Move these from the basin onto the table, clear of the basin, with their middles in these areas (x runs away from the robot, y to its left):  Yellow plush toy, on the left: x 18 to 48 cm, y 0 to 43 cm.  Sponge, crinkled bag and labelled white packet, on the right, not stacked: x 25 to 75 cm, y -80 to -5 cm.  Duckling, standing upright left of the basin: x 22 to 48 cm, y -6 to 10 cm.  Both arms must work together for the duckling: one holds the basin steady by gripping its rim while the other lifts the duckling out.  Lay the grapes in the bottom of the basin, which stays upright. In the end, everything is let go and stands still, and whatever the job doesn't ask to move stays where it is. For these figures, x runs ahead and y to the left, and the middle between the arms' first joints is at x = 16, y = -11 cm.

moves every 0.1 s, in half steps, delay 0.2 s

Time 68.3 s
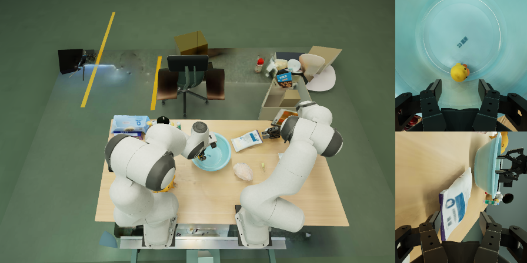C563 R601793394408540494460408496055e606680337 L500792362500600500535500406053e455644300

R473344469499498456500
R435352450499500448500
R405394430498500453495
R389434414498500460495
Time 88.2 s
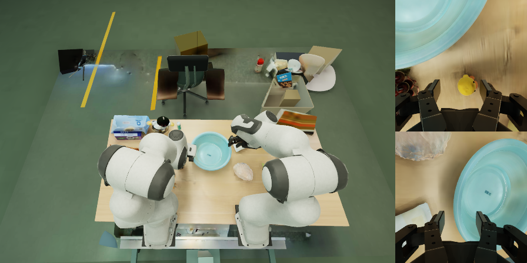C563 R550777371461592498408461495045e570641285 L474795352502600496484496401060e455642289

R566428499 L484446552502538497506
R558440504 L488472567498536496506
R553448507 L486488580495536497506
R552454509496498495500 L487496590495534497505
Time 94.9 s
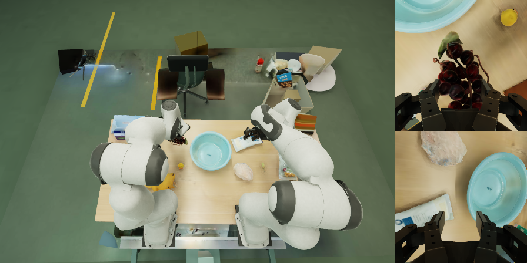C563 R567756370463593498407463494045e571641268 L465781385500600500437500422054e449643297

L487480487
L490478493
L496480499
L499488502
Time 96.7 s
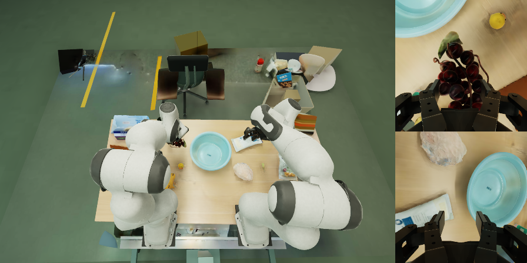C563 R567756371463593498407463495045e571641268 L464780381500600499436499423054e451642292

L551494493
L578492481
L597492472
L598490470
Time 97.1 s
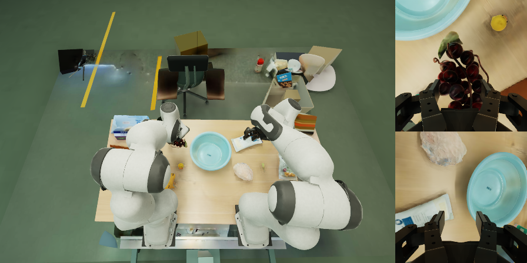C563 R567756371463593498407463495045e571641268 L466780381501600499436500423054e451642292

L595488468
L590486467502496504490
L586484467502494504490
L589482466502494504490
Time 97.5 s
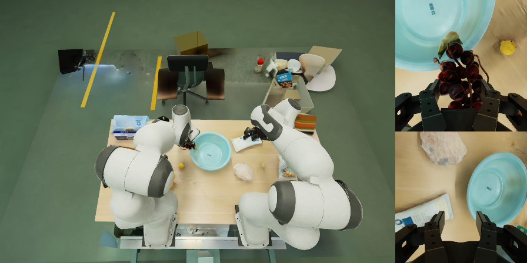C563 R567756371463593498407463495045e571641268 L481780377501600499435500424054e454642292

L589482466502496504490
L584482466
L585488464501496503490
L586494462499494504490
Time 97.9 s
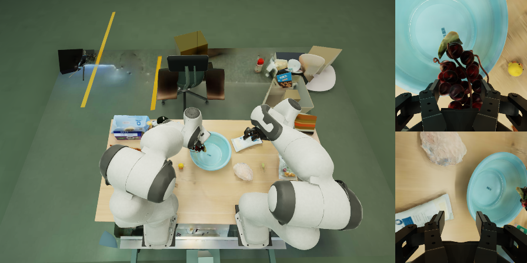C563 R567756371463593498407463495045e571641268 L495779373502600500435501424054e456642291

L584498463499494504490
L583516464498496506490
L580532468498498506490
L574542473
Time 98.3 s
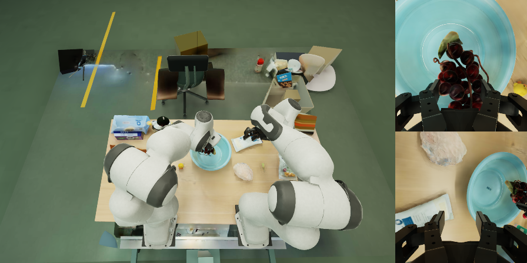C563 R567756371463593498407463495045e571641268 L508778368502600501436502423054e458643290

L556566482
L537582492
L521590498
L513570499
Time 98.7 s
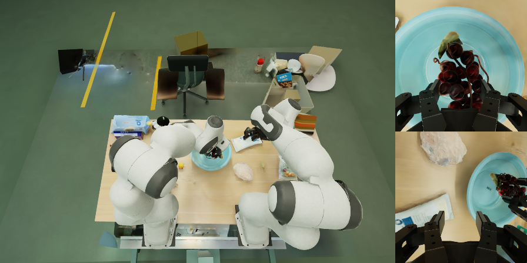C563 R567756371463593498407463495045e571641268 L517783364500600501435500424054e458644298

L509560501
L508548503
L507540505
L508534503
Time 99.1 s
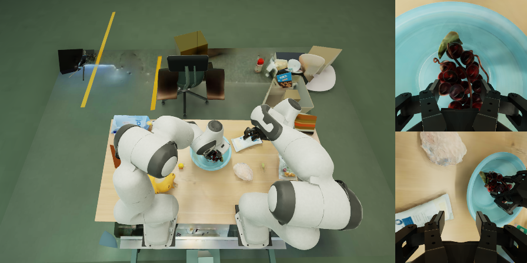C563 R567756371463593498407463495045e571641268 L518794363501600498436499423054e457649311

L509528501
L508524503
L508520503
L505520503
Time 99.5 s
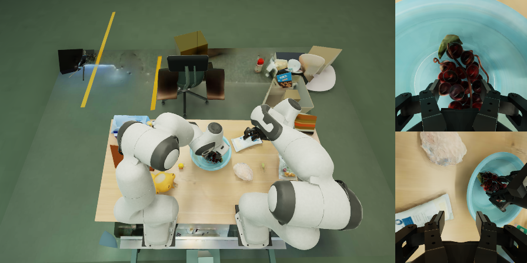C563 R567756371463593498407463495045e571641268 L519800363501600498436499423054e458652317

L505520503
L506518502
L508512503
L508508503
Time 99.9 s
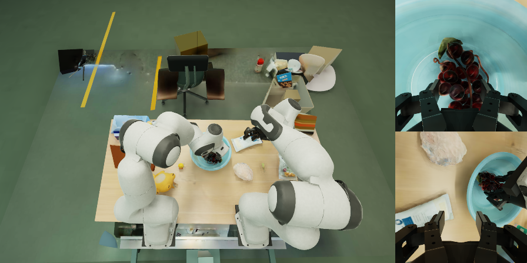C563 R567756371463593498407463495045e571641268 L518803363501600498436499423054e458654319

L508504503
L506502502
L506502502
L506502502
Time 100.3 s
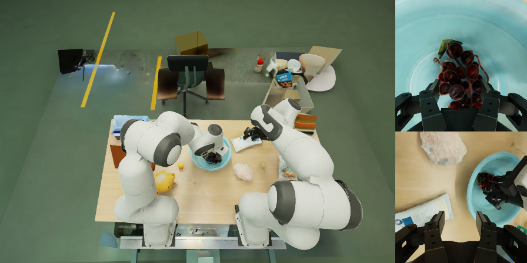C563 R567756371463593498407463495045e571641268 L519804363501600498436499423054e459654320

L506502502
L504502501
hold
hold
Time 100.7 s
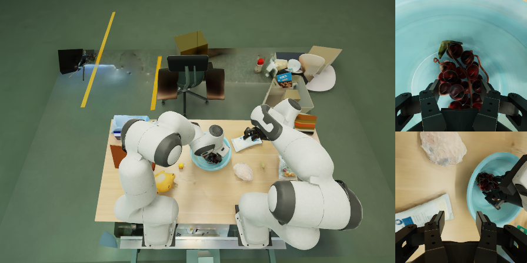C563 R567756371463593498407463495045e571641268 L519804364500600500436500423054e459654320

hold
hold
L500502500498500499521
L500502500498500499521
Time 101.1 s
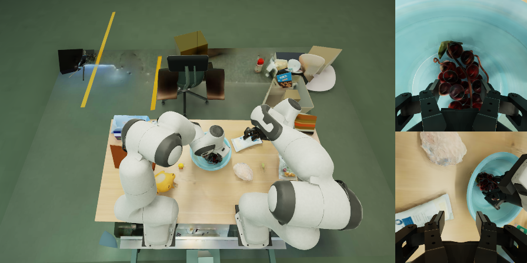C563 R567756371463593498407463495045e571641268 L519804364500600500436500423054e460654320

L500502500498500499521
L500500500500500500514
hold
L498494503
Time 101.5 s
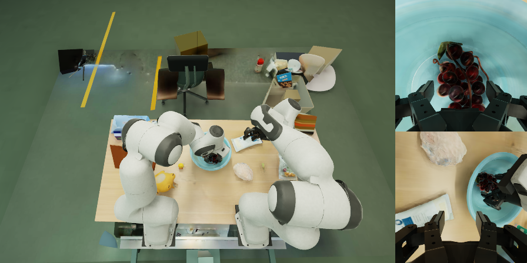C563 R567756370463593497407463495045e571641268 L520804363500600500436499423074e460655320

L498494503
L496494502
L497494501
L496494499
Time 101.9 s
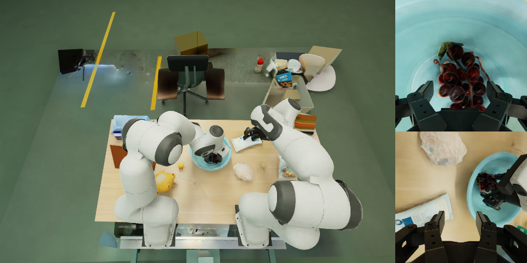C563 R567756370463593497407463495045e571641268 L520805364500600499436500423075e459655321

L496494499
L496494499
L496464499
L496432499
L496386499
L488352497
L481332492502502504506
L475326487503504507506
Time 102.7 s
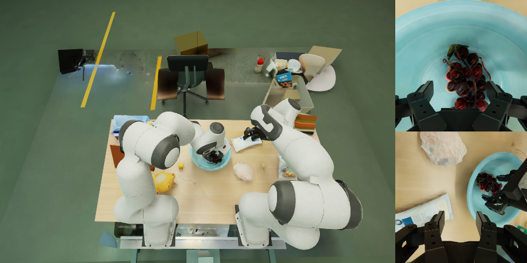C563 R567756370463593497407463495045e571641268 L522797365502600499437500422075e458652315

L472328484504504508508
L475332483504502508500
L482344483
L492358483
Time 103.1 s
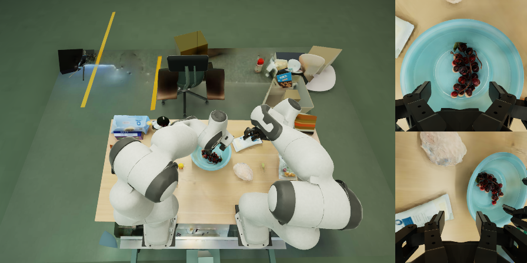C563 R567756370463593497407463495045e571641268 L521772366501600499437500422082e459643291

L499408480
L504450481496504495500
L507486478493504493500
L507502478490504493500
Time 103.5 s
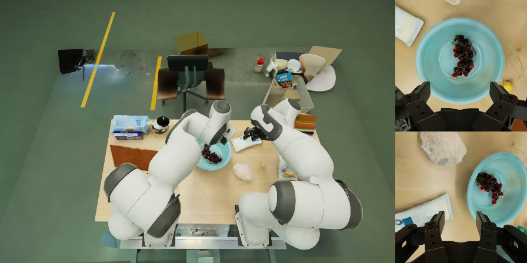C563 R567756370463593498407463495045e571641268 L519752367497600503438501422083e461642273

L507504478490504493500
L509504477490504493500
L508504481493504495500
L506502487
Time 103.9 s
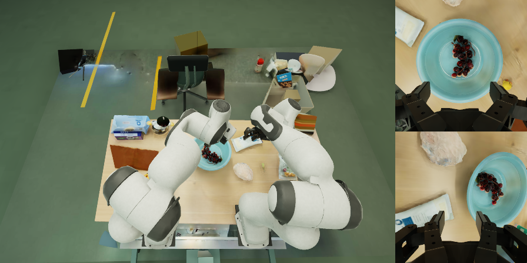C563 R567756371463593498407463495045e571641268 L519751366498600502437500422083e461642271

L503502492
L499502497
hold
L496502499
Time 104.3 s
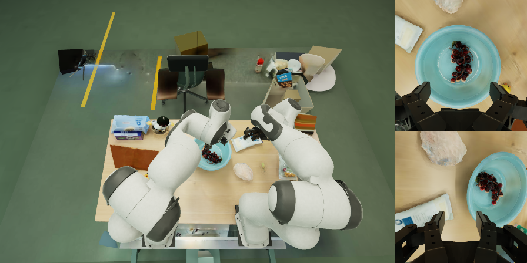C563 R567756371463593498407463495045e571641268 L520751364500600500436500423083e461642271

hold
hold
hold
hold
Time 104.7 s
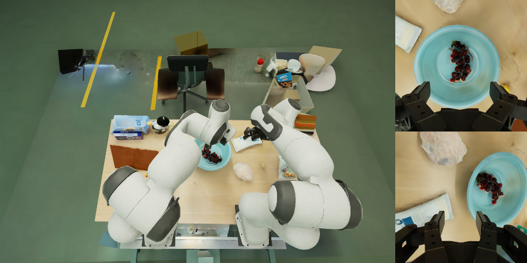C563 R567756371463593498407463495045e571641268 L519751364500600499436499423083e461642271

hold
hold
hold
hold
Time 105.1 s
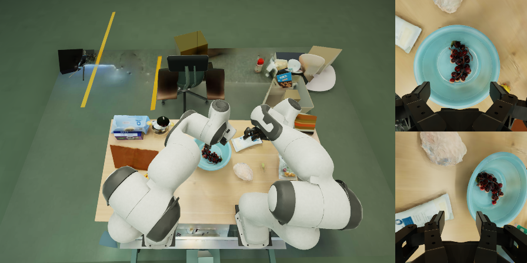C563 R567756371463593498407463495045e571641268 L519752364500600499436499423083e461642271

hold
hold
hold
hold
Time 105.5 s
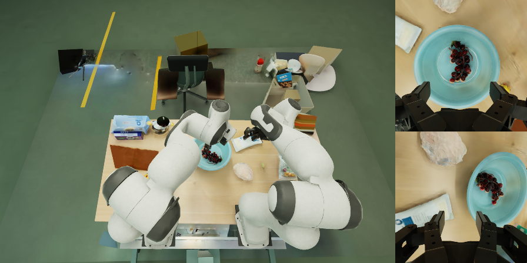C563 R567756371463593498407463495045e571641268 L519752364500600499436499423083e461642271

hold
hold
hold
hold
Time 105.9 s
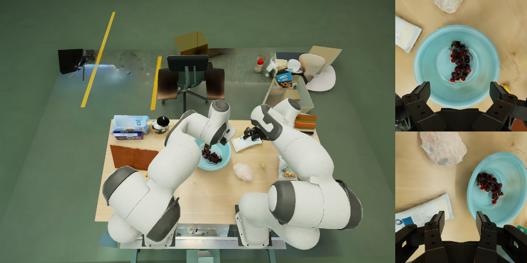C563 R567756371463593498407463495045e571641268 L519752364500600499436499423083e461642271

done
